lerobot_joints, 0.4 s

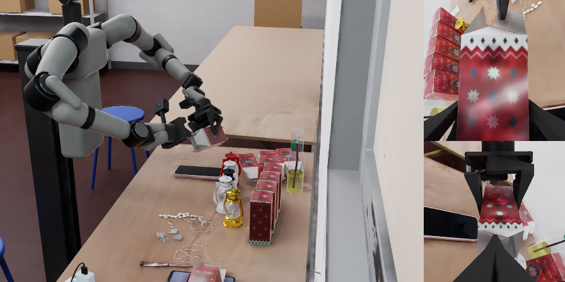R joints -36 69 -67 -119 6 -22 -9, 374 -29 200, 33 89 -31, 82 -11 56, 0. L joints -21 66 -43 -127 -4 -3 -30, 415 51 167, 32 -76 -57, -82 8 -57, 58. Camera 880 -1660 850, -24 90 -37, 97 25 0
{"right_j1.pos": -36.0, "right_j2.pos": 69.4, "right_j3.pos": -66.8, "right_j4.pos": -119.1, "right_j5.pos": 5.8, "right_j6.pos": -21.8, "right_j7.pos": -8.7, "right_grip.pos": 0, "left_j1.pos": -21.2, "left_j2.pos": 66.3, "left_j3.pos": -43.0, "left_j4.pos": -126.6, "left_j5.pos": -3.6, "left_j6.pos": -2.7, "left_j7.pos": -30.1, "left_grip.pos": 64}

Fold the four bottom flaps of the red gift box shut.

{"right_j1.pos": -33.6, "right_j2.pos": 65.9, "right_j3.pos": -65.0, "right_j4.pos": -113.4, "right_j5.pos": 5.0, "right_j6.pos": -23.4, "right_j7.pos": -9.8, "right_grip.pos": 0, "left_j1.pos": -21.1, "left_j2.pos": 66.3, "left_j3.pos": -43.0, "left_j4.pos": -126.6, "left_j5.pos": -3.6, "left_j6.pos": -2.7, "left_j7.pos": -30.1, "left_grip.pos": 59}
